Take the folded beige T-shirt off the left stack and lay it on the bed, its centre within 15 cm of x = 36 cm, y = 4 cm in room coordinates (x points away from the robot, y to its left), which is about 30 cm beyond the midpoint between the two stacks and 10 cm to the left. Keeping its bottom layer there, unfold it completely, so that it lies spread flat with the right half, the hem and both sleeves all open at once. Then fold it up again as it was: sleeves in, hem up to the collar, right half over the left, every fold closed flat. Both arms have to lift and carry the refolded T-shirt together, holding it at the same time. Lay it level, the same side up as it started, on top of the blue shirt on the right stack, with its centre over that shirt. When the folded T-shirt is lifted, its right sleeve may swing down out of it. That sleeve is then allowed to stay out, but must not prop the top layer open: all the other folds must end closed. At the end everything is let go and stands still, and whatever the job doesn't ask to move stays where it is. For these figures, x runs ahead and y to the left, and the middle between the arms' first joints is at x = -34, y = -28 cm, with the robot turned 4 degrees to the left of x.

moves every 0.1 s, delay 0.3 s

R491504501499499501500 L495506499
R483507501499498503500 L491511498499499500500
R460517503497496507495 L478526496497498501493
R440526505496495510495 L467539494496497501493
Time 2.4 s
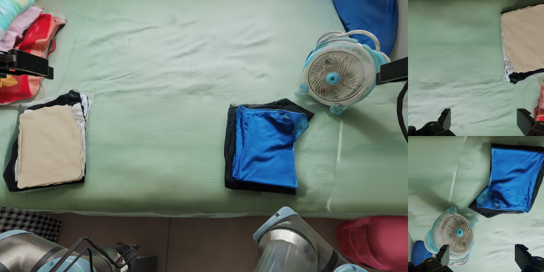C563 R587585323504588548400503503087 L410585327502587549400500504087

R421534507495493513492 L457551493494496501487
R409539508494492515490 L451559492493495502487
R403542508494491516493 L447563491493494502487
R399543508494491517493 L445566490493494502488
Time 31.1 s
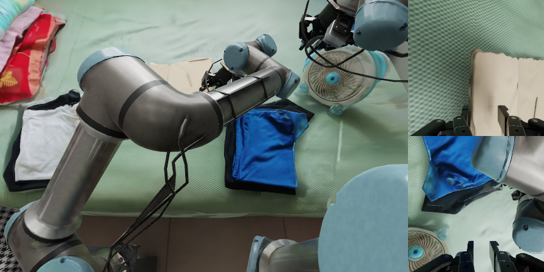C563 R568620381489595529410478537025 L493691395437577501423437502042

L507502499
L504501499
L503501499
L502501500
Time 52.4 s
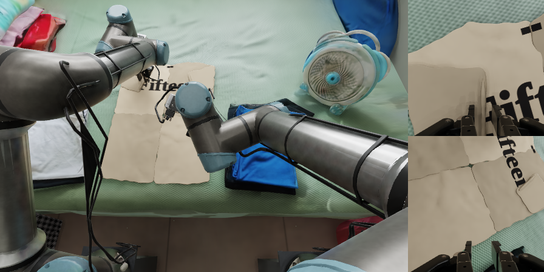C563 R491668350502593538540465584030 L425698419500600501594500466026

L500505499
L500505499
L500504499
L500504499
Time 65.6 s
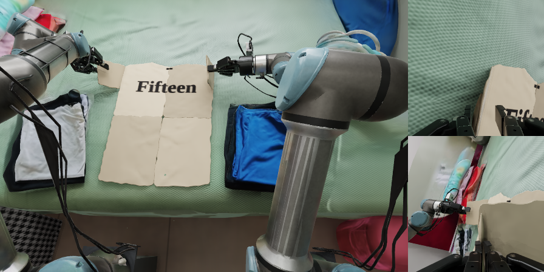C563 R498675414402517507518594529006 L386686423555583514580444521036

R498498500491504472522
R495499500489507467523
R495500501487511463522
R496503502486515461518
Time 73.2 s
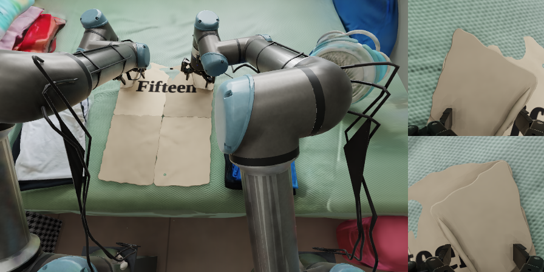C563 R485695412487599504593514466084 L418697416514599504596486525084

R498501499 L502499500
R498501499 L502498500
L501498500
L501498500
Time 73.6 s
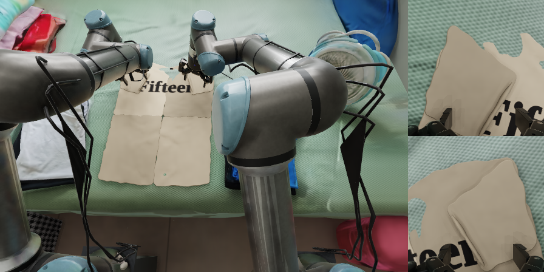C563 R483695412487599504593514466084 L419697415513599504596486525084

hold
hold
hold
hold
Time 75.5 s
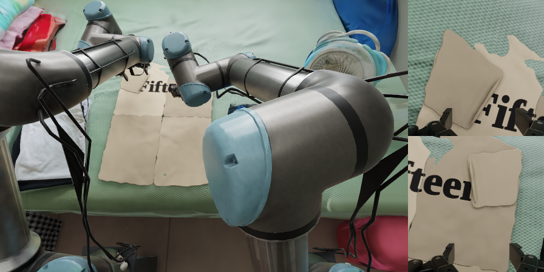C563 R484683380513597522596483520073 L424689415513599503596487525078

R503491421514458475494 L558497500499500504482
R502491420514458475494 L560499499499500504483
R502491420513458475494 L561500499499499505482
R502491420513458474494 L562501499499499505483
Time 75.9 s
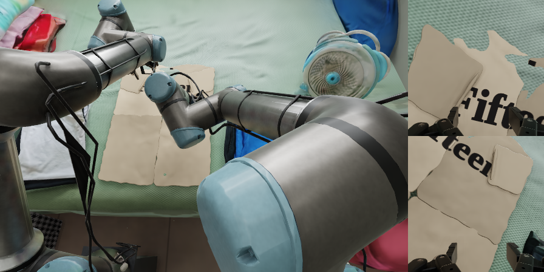C563 R484681361523590538578460548066 L435687415510600502596490525063

R502491420513458474493 L562503498499499505483
R502491420513458474493 L562504498499500505484
R502491420514458474493 L559505498499500504484
R502491420514458474494 L556507499499500504486
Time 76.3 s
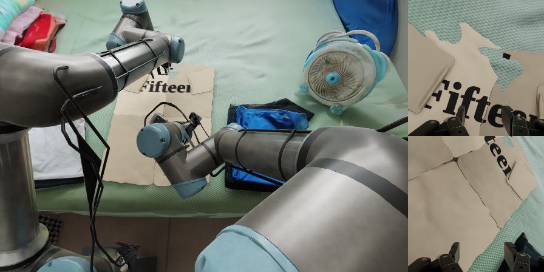C563 R484679342523579556547440565061 L450686415506600502596494526046

R502495424513460476494 L550509499499500504489
R502501427512462477495 L545512499499500503490
R502511437510468480500 L538515499499500502494
R501520445509472483500 L532518499499500502495
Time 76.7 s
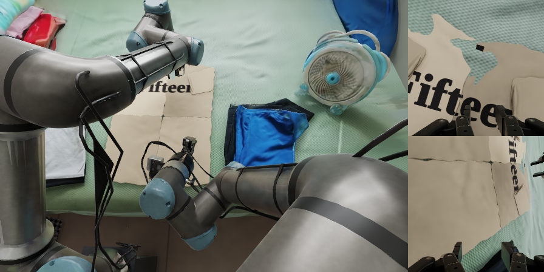C563 R484678326518569570513428568055 L462687415503600502597497526034

R501534458507480487500 L525520499
R501545469505486491500 L520522499
R501546480503491494500 L514519499
R501545487501495497500 L511516500
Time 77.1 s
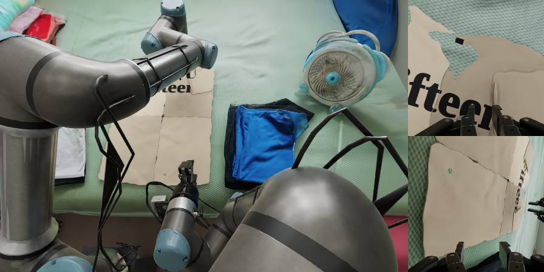C563 R484681309506559580479422559051 L473690415501600501597499526025

R501533493501497498500 L507512500
R501521496 L504508500
R500512498 L502506500
R500505499 L501504500
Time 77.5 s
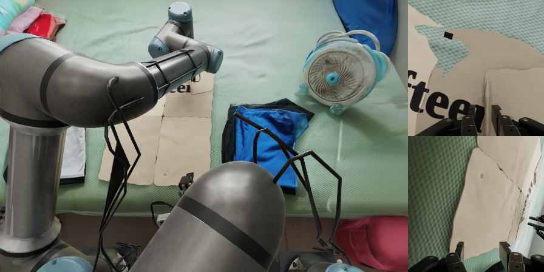C563 R484692304503557582471422556051 L476694415500600501597500526025

R500502499 L501503500
L501502500
hold
hold
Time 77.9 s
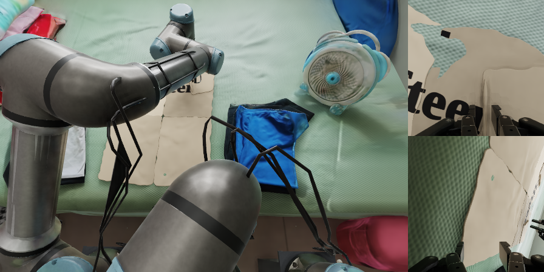C563 R484694304503557582471422555051 L476695415500600501597500526025

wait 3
L499501499
L500502499
L500502498
L500503498
L500504497
L500504497500501500500
L500504497
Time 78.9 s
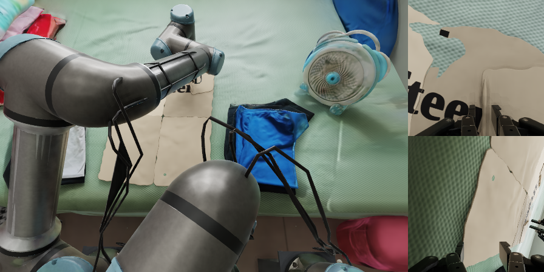C563 R484694303503557582471422555051 L477696415500600500597500526025

L500503498
L500503498
L500503499
L500504499
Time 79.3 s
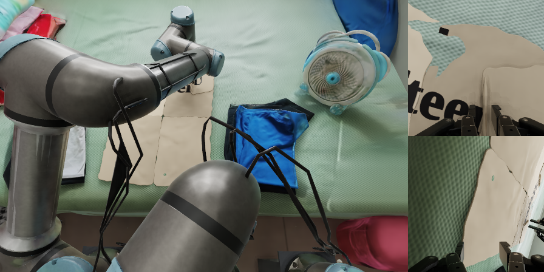C563 R484694303503557582471422555051 L477697414500600500597500526025

L500504499
L500505499
L500505499
L500505499
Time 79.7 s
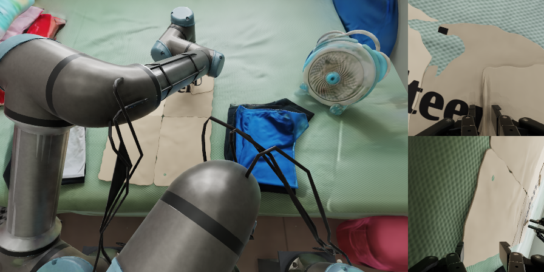C563 R484694303503557582471422555051 L477697414500600500597500525025

L500505500
L500505500
L500505500
L500505500
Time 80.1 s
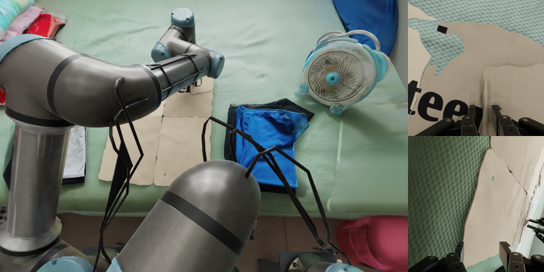C563 R484694303503557582471422555051 L477698414500600500597500525025

L500505500
L500505500
L500504499
L500504499
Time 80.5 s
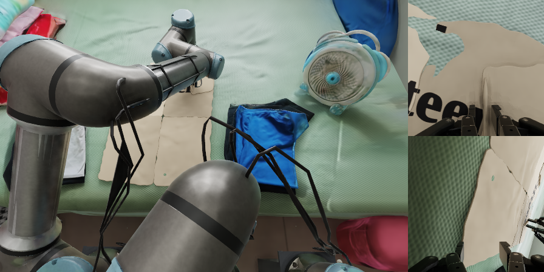C563 R484694303503557582471422555051 L477699414500600500597500525025

L499505499
L499505499
L499506499
L500500500
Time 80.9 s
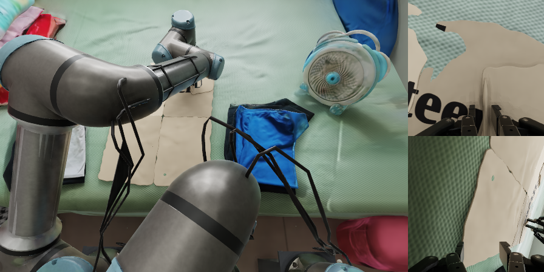C563 R484694303503557582471422555051 L477700414500600501597500525025

hold
hold
L500498499
hold
L500499500500500500475
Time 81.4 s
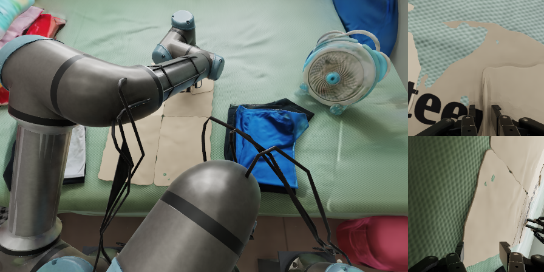C563 R484694303503557582471422555051 L477700414500600501597500525025

L500500500500500500475
L500500500500500500475
L499501500
L499501500500500500489
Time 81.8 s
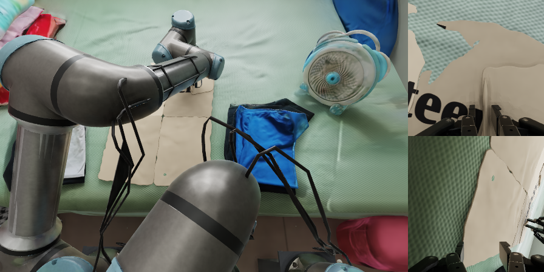C563 R484694303503557582471422555051 L477700414500600501597500525025

L499501500500500500494
L499501500500500500495
L499501500500500500495
hold
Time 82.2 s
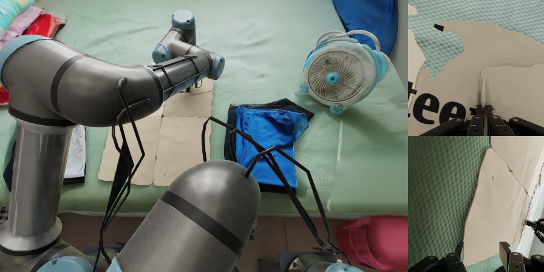C563 R484694303503557582471422555051 L477700414500600501597500525006

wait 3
L499497500500500496495
R499500500500501500500 L499493500500500491495
R498500499 L498487499499500485495
R497500498 L497480499499500479495
R495499497500502501500 L497477500499500478495
R495499496 L497477501499500479495
R496499503 L498482501500500485495
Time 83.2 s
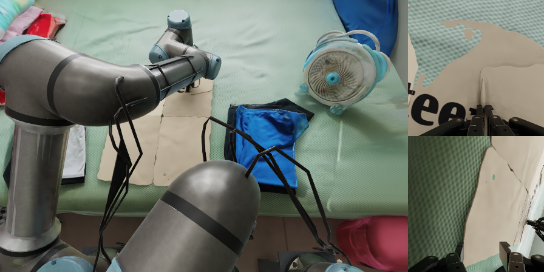C563 R484695303503557582471422555051 L477699414506600500597494525005

R498499510 L499487501500500490495
R499499519 L500491501500500495495
R500499527 L500493501
R501499530 L501494501
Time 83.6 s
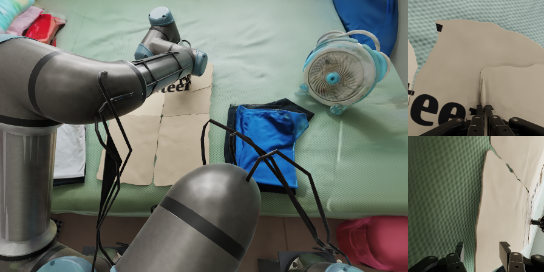C563 R483695303504557582472422556051 L476695414524597499594477525005

R501500529 L501494501
R503496522500503505500 L501499501501500505495
R504492516500507510500 L502504501501500510495
R505488510500510514495 L503511501502500518495
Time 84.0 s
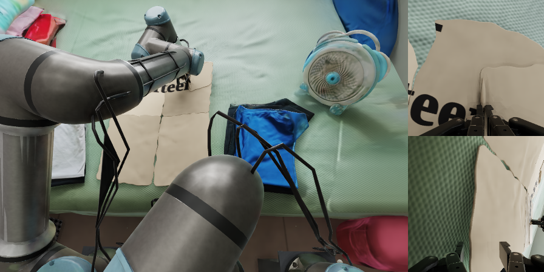C563 R483694308504557582472422556051 L476694414525597499594476525005

R505483506500512517495 L504517500502500523495
R505482504499513519493 L504517499501500522514
R505481503499514520490 L503517499501500519507
R504479503499511516500 L500503499500500513518
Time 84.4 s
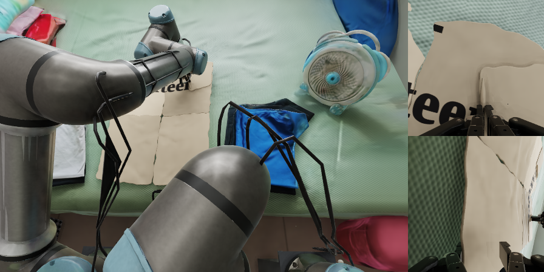C563 R484693313505557582482420557051 L476695415517599500595484525005

R503477504499508511500 L497490499500500508518
R502472506498504507500 L489470500500499504509
R502467508497502503500 L482453502500497502512
R502454513495501502495 L468446506500492501500
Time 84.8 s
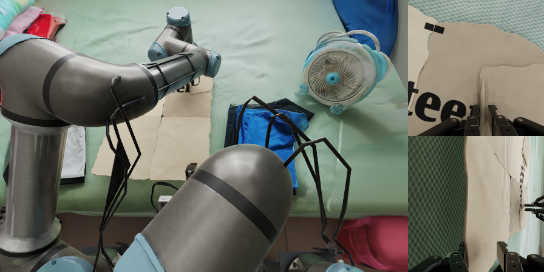C563 R485689314504559581498419559043 L477697414503600501597497525014

R502443518494500501495 L455447509500487501500
R502432528491500501490 L439458513500480501500
R503424536489500501490 L426467517500475501500
R503422547484500501491 L416475520500471500500
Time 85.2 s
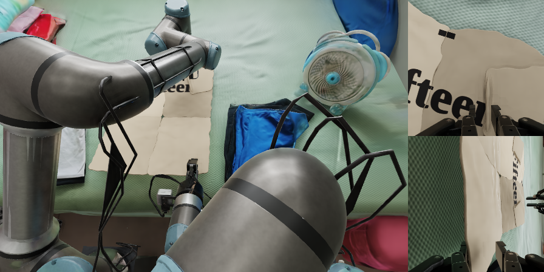C563 R486681316504561579503421561042 L473688415501600501596499528024

R505421555480500502492 L410480521500468500500
R506426564476500502494 L407482522500466500500
R507430570473500502494 L406484522500466500500
R507438577470500502500 L406484522500465500500
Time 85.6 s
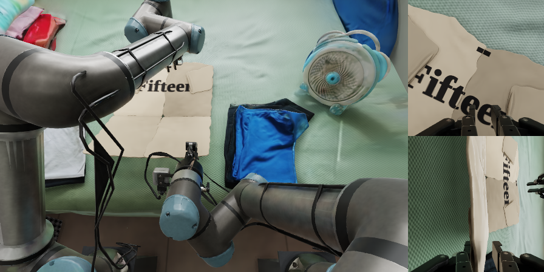C563 R486662326504569572504428569031 L454678419500600501588500548025

R507445582468500502500 L405486522499465500500
R508454586466500503500 L405489522499465500500
R508462590465500503500 L405489522499465500500
R508474593466500503500 L405489522499465500500
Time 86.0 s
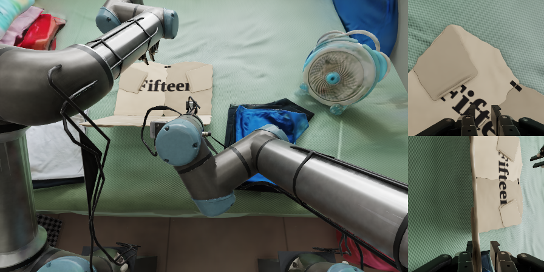C563 R487647344504584554504446584026 L431673425500600501570499571025

R508483595468500503500 L405489522499465500500
R508496596470500502505 L405489521499466500500
R508507596472500502505 L405489521499466500500
R507521594475500502518 L417491518499470501500
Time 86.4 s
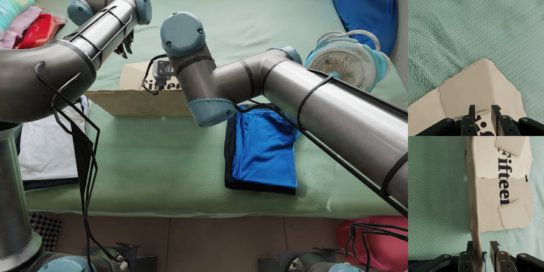C563 R488640363502595531505469595026 L411670430500600501550499587025

R507532592478500502518 L428493516499474501500
R506545588481500502529 L450497511499482501500
R506554584484500501529 L468500506499489500500
R505565576487500501529 L483502503500494500500
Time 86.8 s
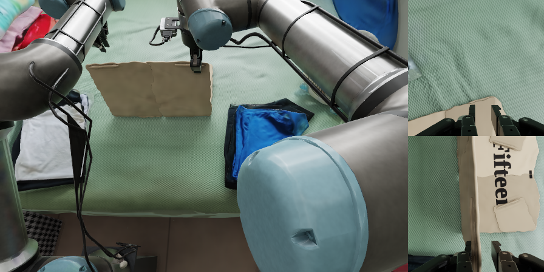C563 R489640386501600508505492600030 L390666435500600500525500597025

R505573569489500501527 L492503501500497500500
R504579561491500501523 L496504500
R504583554493500501520 L498504500
R503577545495500501512 L499504500
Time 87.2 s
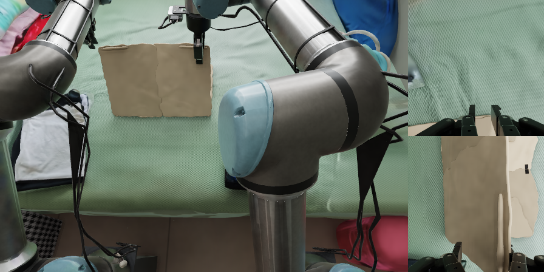C563 R490652406500600494505506600058 L380665437500600500513500599025

R503570537496500500511 L500504500
R502563530497500500505 L501503500
R502559525 L501502500
R501557520
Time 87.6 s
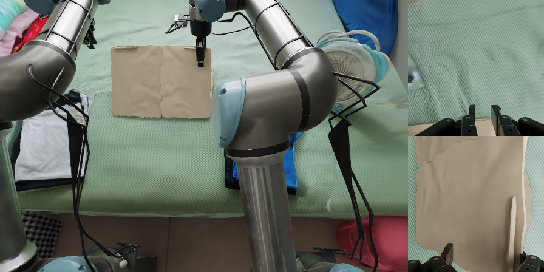C563 R491673421499599487505513599080 L379665437500600500512499599025

R501557517
R501550513
R501544510
R501531507
